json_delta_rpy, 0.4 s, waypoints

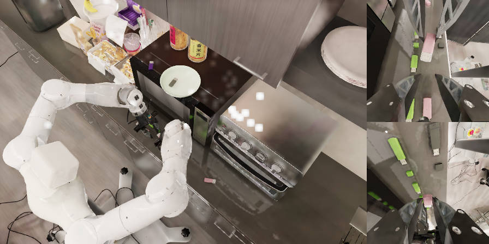R 481 -12 82, 5 46 -89, -98 19 5, 19. L 481 58 40, 2 -50 -87, -100 -4 0, 32. Camera 123 -486 1242, 37 35 -86, 69 -72 0

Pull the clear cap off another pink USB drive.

{"right": {"position": {"x": 1.6, "y": 7.0, "z": -36.0}, "rotation": {"roll": 2.7, "pitch": -2.2, "yaw": 8.6}, "grip": 0.00}, "left": {"position": {"x": 0.1, "y": 0.3, "z": 0.0}, "grip": 0.43}}
